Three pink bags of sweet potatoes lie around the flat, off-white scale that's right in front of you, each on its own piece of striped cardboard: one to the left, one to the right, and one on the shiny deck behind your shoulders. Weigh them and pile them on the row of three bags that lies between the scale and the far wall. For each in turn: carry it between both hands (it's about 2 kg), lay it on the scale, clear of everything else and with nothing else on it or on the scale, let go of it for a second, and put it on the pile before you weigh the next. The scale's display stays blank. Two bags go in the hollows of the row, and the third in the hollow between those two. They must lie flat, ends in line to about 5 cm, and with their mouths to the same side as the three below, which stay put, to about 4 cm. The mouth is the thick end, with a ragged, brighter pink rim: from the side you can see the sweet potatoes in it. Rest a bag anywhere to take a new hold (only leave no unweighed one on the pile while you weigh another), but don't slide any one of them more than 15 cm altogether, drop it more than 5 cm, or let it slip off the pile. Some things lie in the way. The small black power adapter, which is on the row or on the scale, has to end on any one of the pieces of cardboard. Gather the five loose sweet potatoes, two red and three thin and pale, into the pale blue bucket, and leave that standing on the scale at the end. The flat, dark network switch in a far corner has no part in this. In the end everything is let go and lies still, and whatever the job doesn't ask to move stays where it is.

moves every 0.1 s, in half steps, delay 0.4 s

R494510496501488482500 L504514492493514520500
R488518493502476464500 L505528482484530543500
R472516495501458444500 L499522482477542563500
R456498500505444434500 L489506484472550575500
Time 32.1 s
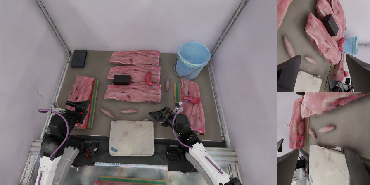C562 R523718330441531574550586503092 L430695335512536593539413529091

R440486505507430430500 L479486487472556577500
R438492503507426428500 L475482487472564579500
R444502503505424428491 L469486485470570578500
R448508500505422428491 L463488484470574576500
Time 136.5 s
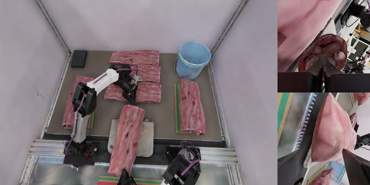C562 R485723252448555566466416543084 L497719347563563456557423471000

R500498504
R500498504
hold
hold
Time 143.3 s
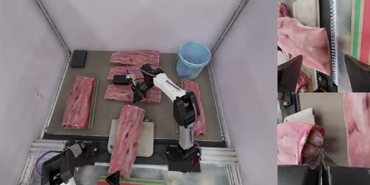C562 R493715348425560474516555582000 L477721247564551558493579438085

R494522466488494495500 L518494533525508485500
R495512474490496496500 L515496529523506487500
R495508480490496496500 L513496525521506489500
R499506484492498496500 L513494515516504491500
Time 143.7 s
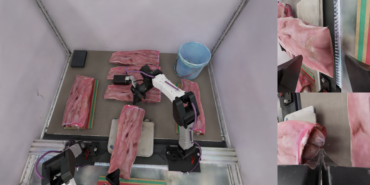C562 R493717345427561470515557581000 L477721250566545560494583445085

R499506486492498496500 L513494513514502493500
R499506486492498496500 L511492514514502495500
R499506486492498496500 L511492514514502495500
R499506486492498496500 L511492514514502495500
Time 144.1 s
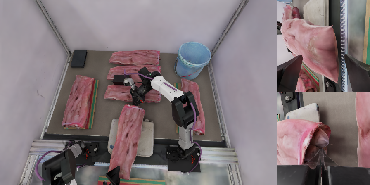C562 R492718343428561468514558580000 L478722253569539561495586450085

R499506486492498496500 L511492514514502495500
R499506488492498498500 L509492514514502495500
R499506488492500498500 L507490514512502497500
R499506488492500498500 L505490514510500500500
R500504490492500498500 L505490512510500500500
R500504490492500498500 L503490512508500500500
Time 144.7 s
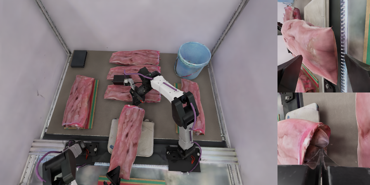C562 R492718343428561468514558580000 L478722253570537561496587451086

R500504490492500498500 L503490512508500500500
R500504490492500498500 L503488512508500502500
R500504490494500498500 L502488510508500502500
R500504490494500498500 L500490510508500502500
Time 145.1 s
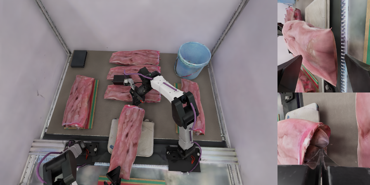C562 R492718343428561468514558580000 L479722253570536561497587452086

R500504490494500498500 L500490510506500502500
R500504492494500498500 L500490510508500502500
R500504492494500498500 L500488510508500502500
R500502492494500498500 L500490510508500502500
R500502492 L500490510508500502500
R500500492 L500488510508500502500
R500500492 L500488510508500502500
R500498492 L500488510508500504500
R500498492 L500488510508502504500
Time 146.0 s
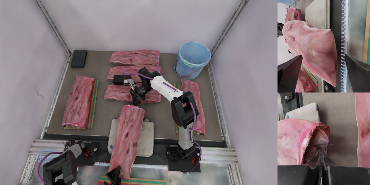C562 R492719343428561467514559580000 L479722253570536562498587452086

R500498492 L500488510508502504500
R500498492 L500488510508500502500
R501490448474496495500 L498474534525500511500
R501484404452494492500 L495460558541500518500
R500460370432492491500 L493442572561504525468
R498436336412492492500 L494424584580506532467
R494412338410492498500 L500400582588512530473
R490388338410494504500 L502368586596516529488
R490368340408496508500 L506354582593518526489
R492346340408496512500 L510340578593520524489
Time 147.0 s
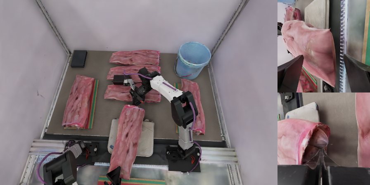C562 R492719343428561467514559579000 L479724253570536561499587450074

R498342338404500511500 L508334582593520524490
R504340336402502511500 L504330586593520526490
R512338341407508515500 L497324594593522528490
R521328347409512516500 L493316600596524529490
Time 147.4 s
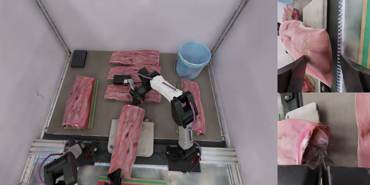C562 R492719342428561467514560579000 L479724252570536561499586450066

R537326350411518520500 L487308611598524531490
R543324354415522524500 L482310619604524535490
R549336351415524528500 L480322623606524535490
R545346352417524532500 L480330627606524537491
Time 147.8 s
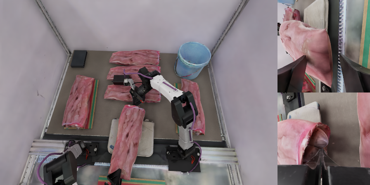C562 R493717342429562467516561578000 L479722252571536560500586449065

R539358350418524534500 L480338629606522535492
R533368348418522536500 L482344627602520533493
R526376339418518538500 L492348619600516529493
R520380333416516540500 L499350612597514527504
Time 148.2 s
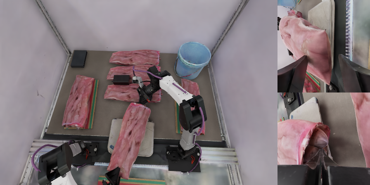C562 R505712342424561478529562573000 L478715255573538557495586449061

R512378325416512540500 L509352606595508523500
R501374322414508540500 L515350605593504522500
R488372326416502540500 L527350597591502516500
R480372327418498538500 L536350586591506512500
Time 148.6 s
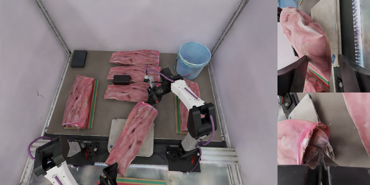C562 R516712341422561489540563567000 L475712258572541556487587452060

R482378331418500540500 L532358585592514508500
R490384336420506542500 L526364589590520504500
R496390338418512544500 L521364597586524500500
R498392342418516548500 L517366601580526494500
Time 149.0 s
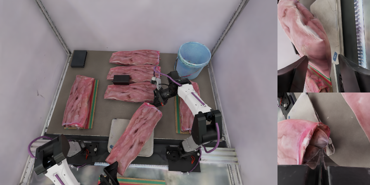C562 R521711339421561494544562565000 L476712259568544558486586452060

R494396342418518550500 L517362601569524487500
R488396342418518554500 L519362597561522481500
R481394345421518556500 L519366595559518477500
R475392347423518560500 L518374593557514475500
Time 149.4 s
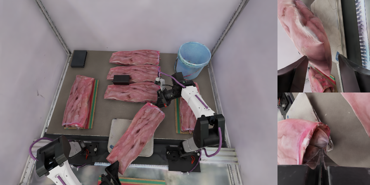C562 R527711338421562501549561562000 L475713262568544558478588458060

R469390349425520562500 L518376591553512471500
R465390350425520566500 L518378587547508468500
R457386350423522570500 L520376585540506464500
R449384350421522572500 L524374579534502458500
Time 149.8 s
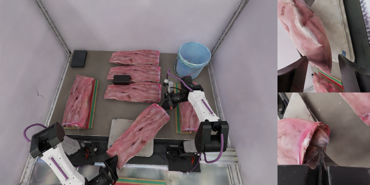C562 R535713336422562509556562554000 L474712269572548550471587459060

R441380351420526576500 L526372575530498455500
R435374353420526580500 L528370573526494451500
R429374359424528580500 L529366571521490447500
R422374368428528582500 L531364567515486441500
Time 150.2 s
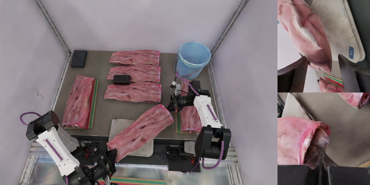C562 R542713334424563517562562548000 L472712276574551543462585464060

R412376376434524581500 L533364560509480435500
R404380380438520581500 L536364550503474428500
R396392387442512583500 L544372532496472424500
R391402391446508585500 L549378520492472420500
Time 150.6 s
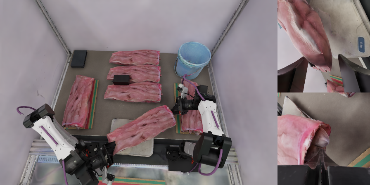C562 R548713331427563527568562538000 L468712287574553541454585473060

R389410397448504587500 L558384503488474418500
R389412405454500588500 L566384491486476415500
R390410415458498588500 L575382478482480409500
R392412425464496588500 L583378468479482405500
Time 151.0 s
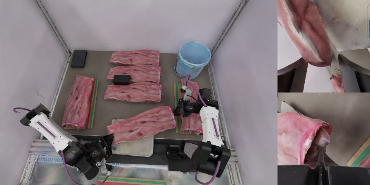C562 R549713328432566532574560531000 L464715296571553547451585478060

R394412429466496588500 L586380464477484403500
R396414429466496588500 L590386462475486401500
R402422425466494580500 L592398452472490407500
R408428422463494572500 L593414443466496416500
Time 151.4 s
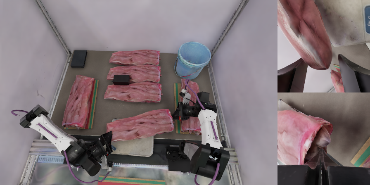C562 R548717325433567531574563525000 L462719300566554552448583480060

R433448445476496551500 L585444446467502434526
R461472470489496529500 L578474448468508451526
R490484498504500510500 L554496453470510467519
R526496533522504491500 L528506455473514483500
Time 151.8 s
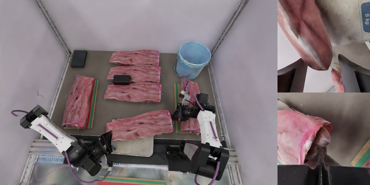C562 R548720324433568530574563523000 L461720300565555553446582481060

R524496533522504491500 L526502453473514483500
R522496531522504493500 L528502453473514485500
R522496531522504493500 L528502455473514487500
R522496531522504493500 L528502453473512487500
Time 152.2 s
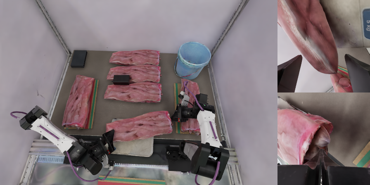C562 R547720323432568528573564522000 L462722301566552554449584481087

R522496531522504493500 L528502453473512487500
R522494531522504493500 L528502453473512487500
R520494531522502493500 L528502457473512487500
R517496527520502493500 L526502463475508489500
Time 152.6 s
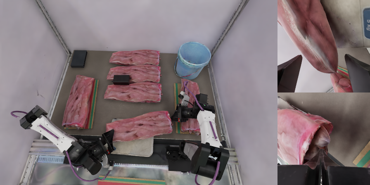C562 R547720323432568528573564522000 L462722301567551554450585482087

R517498525518500491500 L522502467478506491500
R515500523516500491500 L519502473482506493500
R511502519512500491500 L513498481488504495500
R509502514506500494500 L510496490492502496500
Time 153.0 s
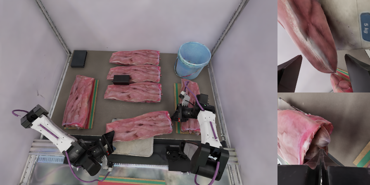C562 R547719323432566530573565523000 L463722299570551549451585480087

R506502508502502494500 L504494496
R504504502 L502494500
R504504500 L500496502
R504502500 L498498504
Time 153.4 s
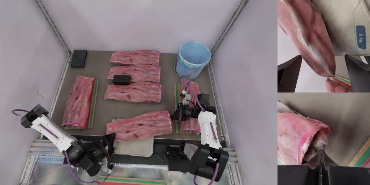C562 R548719326433566534574562527000 L465723296572553544453585476087

hold
hold
hold
hold
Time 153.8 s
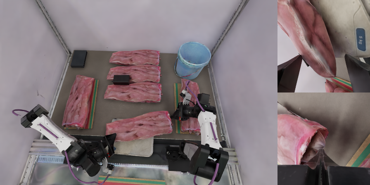C562 R549719326434566535575560527000 L466722295573553543453585474087

hold
R508488500500506500500 L481504489494506510500
R520476501500512498500 L465508474487514519500
R522468501492522504500 L460508462471512519500
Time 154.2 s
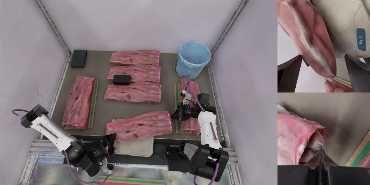C562 R549720326435567535576560526000 L466722295573553543454585474087

R522466499484530509500 L458510458461506518500
R513480487473540519500 L459510476447484515500
R507490476467546526500 L461508486434468511500
R503498474469542524500 L462502496424456508500
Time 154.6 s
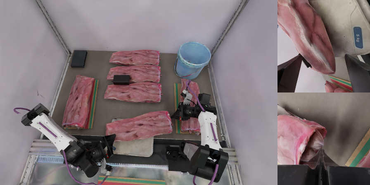C562 R551718327436567538577559524000 L464721293574556537451583473087

R495506474473532523500 L460498500420450504500
R489510477479518519500 L458496498418450502500
R487512481485510515500 L458494492416452502500
R487508485491504512500 L459494488416452500500
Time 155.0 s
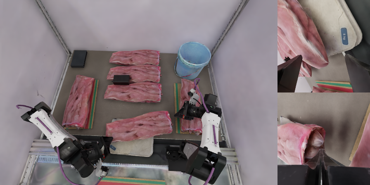C562 R555714327442568546576565501000 L460719289570567524453569445087

R487508487492502510500 L463492482416452498500
R489506488494500508500 L471492475418452496500
R489506488494500508500 L477490473418452494500
R489504488494500508500 L487488473419452490500
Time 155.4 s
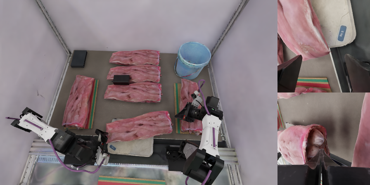C562 R555714326443568546573568491000 L456716292568572518478542412087

R492502492496500506500 L493486472419452486500
R496500496 L503484476421452482500
L509482478423452478500
L517482487425452474500
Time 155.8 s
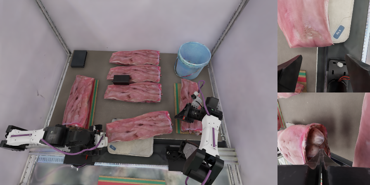C562 R554715325442568545572569490000 L452714294567573515507513401087

L524484495424454470500
L529490511426454467500
L531494521426454464500
L532506531426456462500
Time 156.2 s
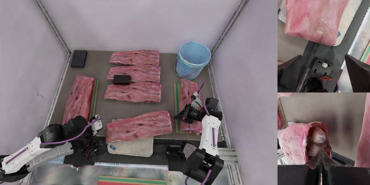C562 R553715324440567544570570489000 L450712296568572515542480411087

L530516543426454458500
L524530547426452454500
L520534549426450452500
L516538535428452451500
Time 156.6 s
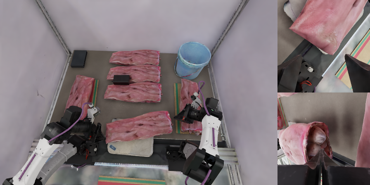C562 R553715324440567544570570489000 L452711303572567518564446446087

L515538523430454451500
L514528505444466459500
L516516495458474464500
L516500491477486471500
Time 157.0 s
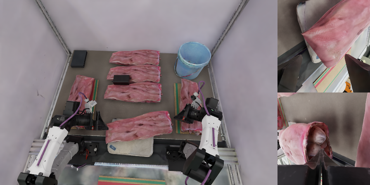C562 R553715324440567544570570489000 L452717311575563518566426485087

L516494489487494477500
L514492489491498480500
L511494487491500484500
L511496485491502484500
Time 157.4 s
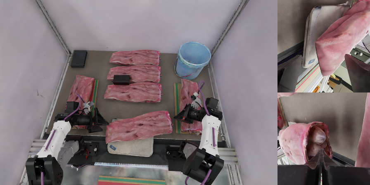C562 R553715324440567544570570489000 L452723314580557517554418520087

L511498483491502486500
L509498486493502486500
L508496490496502490500
L504494496498500494500
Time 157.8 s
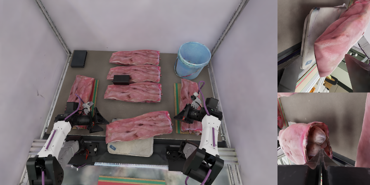C562 R553715324440567544570570489000 L453723314581556518552417521087

L502496500
hold
hold
hold
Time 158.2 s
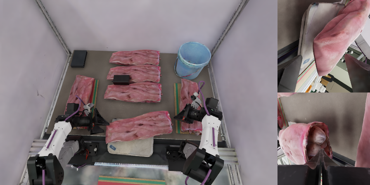C562 R553715324440567544570570489000 L454722313584552516548415524087

hold
R494504502502498502500 L508500500502504496500
R488510505502496502500 L516498497504508492500
R480516501500492506500 L526500491501514488500
R472520501498490508500 L531502482499518488500
R468516498498488510500 L531502480499520488500
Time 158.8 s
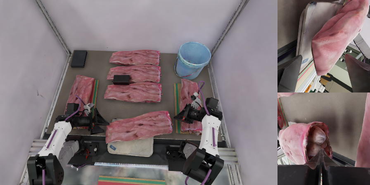C562 R553715324440567544570570489000 L454722313584551516547415524087

R466510498498488510500 L529500483500518490500
R472502497500490510500 L523496489500516492500
R476498499500492510500 L520496493502512494500
R482498501502494508500 L514494499502508494500
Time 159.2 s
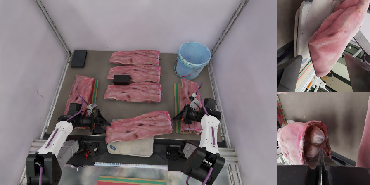C562 R551718323437567540569571489000 L458723310588547509544413521087

R486498503502496506500 L512492499504506494500
R488496503502496504500 L510490502504504494500
R490496504 L508488502504504494500
R490496502 L508488502504504494500
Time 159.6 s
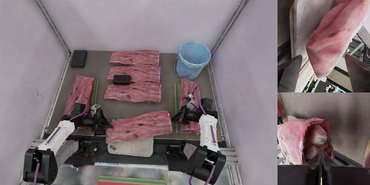C562 R548719322434566537567573490000 L460724309589546503545413520087

R490496502 L508488502504504494500
R490496502 L508488502506504494500
R490496500 L508488502506504494500
R492494500 L508488502506504494500
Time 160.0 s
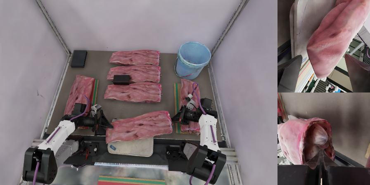C562 R548719322434565537567573491000 L460724309588546503545413521087

R492494498 L506488502506504494500
R492494498500500506500 L506488502506504492500
R492494498 L506488502506504492500
R492494498 L506488502506504492500
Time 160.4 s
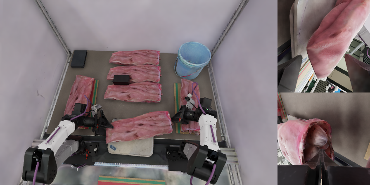C562 R548719323434565537568573492000 L460724309588547503545413521087

R492494498 L506488502506504492500
R492494498 L506488502506504494500
R492494498 L506488502504504494500
R471484477489498521500 L516470505509506484500
R448474456478496535500 L525454511511508475500
R429452441471496553500 L524436509514512465467
R410430428461494570500 L520418507516518453467
R409412430464494576500 L522394505517520445473
R405394432466494582500 L526364507519524435483
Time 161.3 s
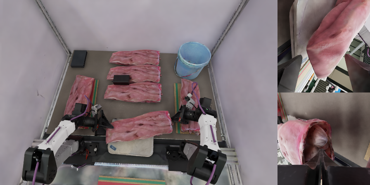C562 R548719323434565537568573493000 L460724309588547502545413521087

R403376433466494586500 L526348503519524433484
R401360433466496588500 L528332499515524431484
R401348435464496590500 L528322501515522431490
R401336437464496590500 L528314505513520431490
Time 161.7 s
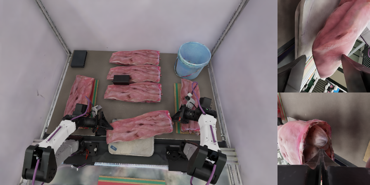C562 R548720324435565538568573493000 L460726308588548500546414522070

R401328441462494590500 L528308509509518432490
R401326443462492592500 L529306513507518434490
R399320449462492592500 L529302519507518434490
R400320453462490594500 L529298521507516434490
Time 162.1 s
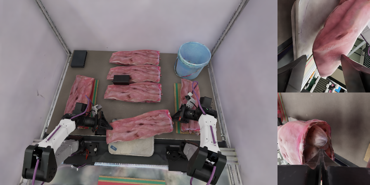C562 R548716325435565539569572494000 L460723308588548500547414519068

R400318461466490594500 L530298531507516434490
R400316467470488592500 L530298537509516434490
R399316475472484591500 L530298545509516434490
R397316479476482591500 L530298549511518433489
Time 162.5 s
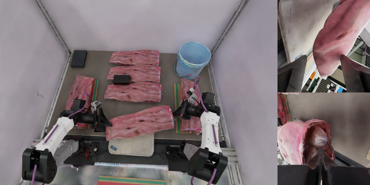C562 R549709328435564541569572496000 L460716312588547502546413517067

R395320483476478591500 L530302551509518435490
R393322483478476589500 L531304553511520435491
R391324485482472587500 L531306553509522435490
R387324487486470587500 L530308551509522435490
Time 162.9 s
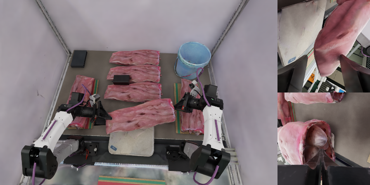C562 R550700336436563544569573497000 L461708320588546506545412515064

R383328488488466585500 L533310552509524435490
R381330490490464583500 L532312549507526436490
R377330492494460580500 L536314548507526438504
R373332490496456578500 L538314546505526438500
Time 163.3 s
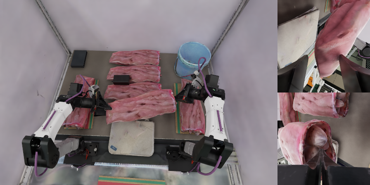C562 R550692348435560547567574497000 L461700334588546510544412515061

R369334488500454576500 L542316542507528438500
R367336486500450574500 L546314540505528440500
R363338487502448574500 L550314540505528442500
R359338485503444572500 L556312535505528444500
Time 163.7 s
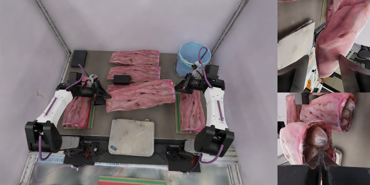C562 R550688360435558550565576497000 L460696346588546513544411515060

R353340483507442570500 L560312533507526446500
R349340481509440568500 L565310529509526447500
R341340480511438566500 L571312529512526449500
R335340480515436561500 L578312530516528451500
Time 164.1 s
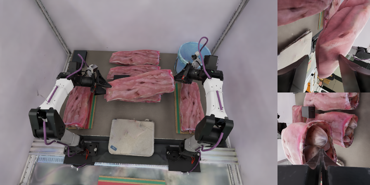C562 R550683374435554553563577500000 L460691361588545516543411514060

R329340476517434557500 L582314530522528453500
R320342473519434555500 L586316530526530453500
R312344469520434551500 L591320524526530455500
R306346465522434547500 L595322521530532455500
